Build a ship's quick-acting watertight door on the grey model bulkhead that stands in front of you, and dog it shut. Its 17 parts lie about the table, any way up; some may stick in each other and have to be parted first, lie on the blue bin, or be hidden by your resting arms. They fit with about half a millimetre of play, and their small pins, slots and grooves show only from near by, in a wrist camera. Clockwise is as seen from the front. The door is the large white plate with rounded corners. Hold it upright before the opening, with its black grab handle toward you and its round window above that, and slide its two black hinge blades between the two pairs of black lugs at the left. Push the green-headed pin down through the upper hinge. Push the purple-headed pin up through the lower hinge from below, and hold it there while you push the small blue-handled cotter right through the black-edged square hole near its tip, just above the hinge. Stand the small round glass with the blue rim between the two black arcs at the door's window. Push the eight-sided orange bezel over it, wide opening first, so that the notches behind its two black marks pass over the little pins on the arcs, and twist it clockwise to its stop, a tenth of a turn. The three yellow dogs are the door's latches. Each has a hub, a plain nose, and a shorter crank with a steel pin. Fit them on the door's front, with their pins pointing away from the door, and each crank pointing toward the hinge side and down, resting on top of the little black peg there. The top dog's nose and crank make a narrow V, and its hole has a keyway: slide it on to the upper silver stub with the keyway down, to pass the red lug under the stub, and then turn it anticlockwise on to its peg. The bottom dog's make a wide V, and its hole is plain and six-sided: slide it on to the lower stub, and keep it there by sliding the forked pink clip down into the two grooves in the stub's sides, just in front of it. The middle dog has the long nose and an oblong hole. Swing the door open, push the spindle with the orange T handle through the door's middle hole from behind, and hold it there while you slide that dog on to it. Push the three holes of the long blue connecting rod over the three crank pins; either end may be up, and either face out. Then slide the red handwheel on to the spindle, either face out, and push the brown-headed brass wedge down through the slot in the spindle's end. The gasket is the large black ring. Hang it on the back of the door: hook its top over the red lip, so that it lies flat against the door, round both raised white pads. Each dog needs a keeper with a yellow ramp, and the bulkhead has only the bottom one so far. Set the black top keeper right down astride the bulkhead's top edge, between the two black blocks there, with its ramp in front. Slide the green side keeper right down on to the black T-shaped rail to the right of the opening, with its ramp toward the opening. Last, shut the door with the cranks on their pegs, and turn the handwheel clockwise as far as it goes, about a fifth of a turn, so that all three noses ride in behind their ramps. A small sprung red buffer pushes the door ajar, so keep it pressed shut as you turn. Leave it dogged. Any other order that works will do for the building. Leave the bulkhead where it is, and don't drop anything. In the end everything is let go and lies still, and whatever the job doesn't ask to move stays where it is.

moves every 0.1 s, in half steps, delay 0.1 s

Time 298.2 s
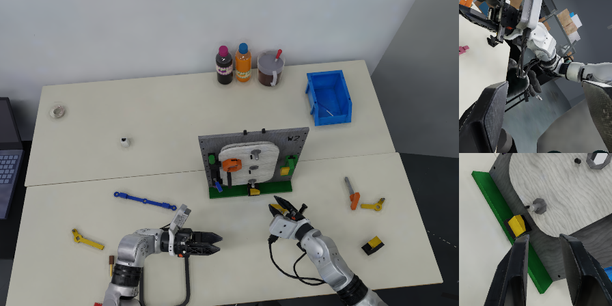C564 R525729328442533574545437564025e577716255 L492712296600497494495416446061e438707258

R539544487458504526500
R541544488458506526500
R541546488458506524500
R527530490472504518500
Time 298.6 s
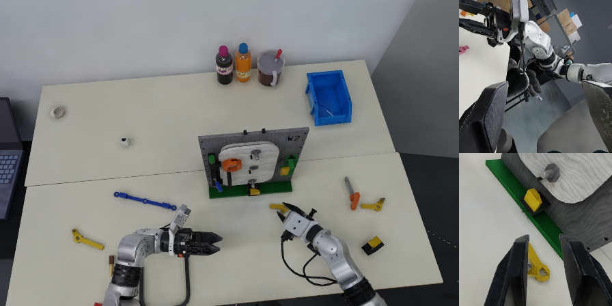C564 R532738325438544565555465576025e578716252 L492712296600497494495416446061e438707258

R525528492475504516500
R525528492475504516500
R527530490473504516500
R519520494483502513500
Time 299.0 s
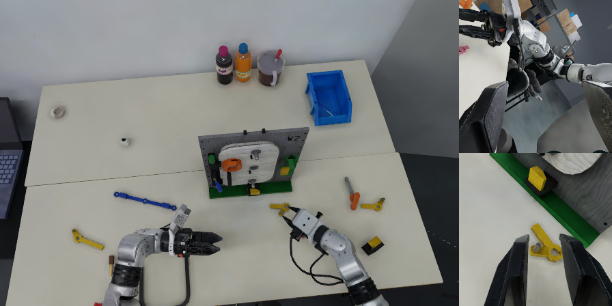C564 R535742324436547561558479578025e579716251 L492712296600497494495416446061e438707258

R515516493485502511500
R515516493485504509500
R513518493485504511500
R515518493485504509500
